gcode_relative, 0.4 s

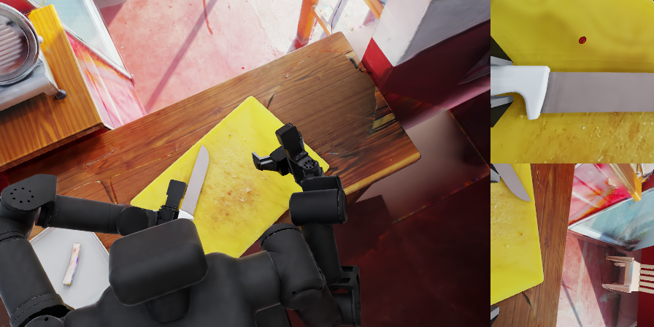R 364 -311 236, 79 26 -56, 32 -95 0, 107. L 255 4 32, 15 -9 -98, -51 -86 0, 30. Camera -57 -114 1370, 32 -10 -94, -30 -96 0

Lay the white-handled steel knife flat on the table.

T2 G91 G1 X7.4 Y11.7 Z32.5 A-0.1 B0.1 C0.0 S0.0
